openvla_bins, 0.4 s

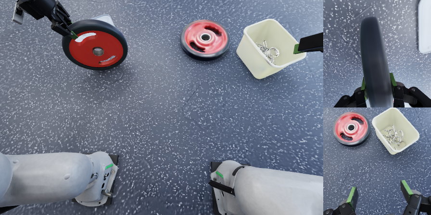R 387 -146 358, 8 -20 98, 100 6 -7, 87. L -375 -323 604, 24 27 93, -23 -92 33, 46. Camera 717, -3 -33 -94

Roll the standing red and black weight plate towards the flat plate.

128 128 128 128 128 128 254 159 119 125 124 114 135 15
